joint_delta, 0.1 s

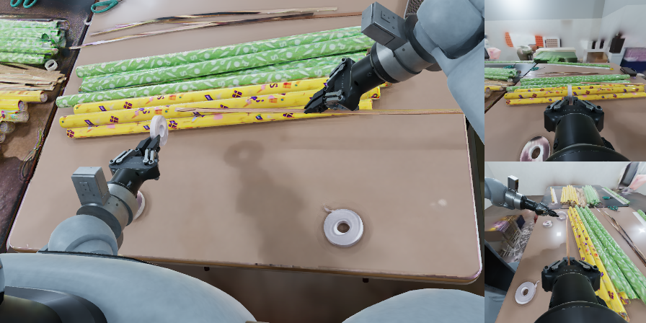R joints -27 49 -12 85 13 -22 -74, 486 -82 150, 2 75 -67, 100 -3 -1, 6. L joints 93 -50 -10 -128 -39 17 -42, 442 215 129, 91 1 -42, 0 -100 -1, 11. Camera -4 -202 845, 46 27 -84, 13 -96 -24

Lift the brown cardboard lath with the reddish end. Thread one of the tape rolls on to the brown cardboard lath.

R523473481486534523500494 L436467522514529531515489
